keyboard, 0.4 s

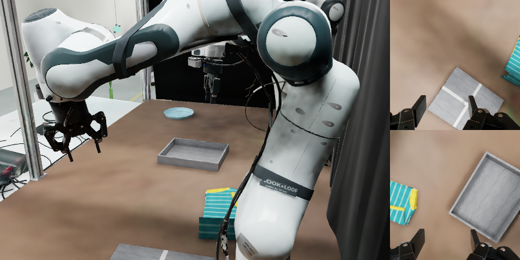R 65 447 1484, -6 99 -11, -25 10 96, 68. L -274 388 841, 7 96 28, 91 -17 37, 63. Camera 758, 0 36 93, 100 0 0

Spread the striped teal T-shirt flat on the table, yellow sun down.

R> d25 f17 s34 k1 q3 x4 L> d13 f12 w9 i3 e6 j1 x5
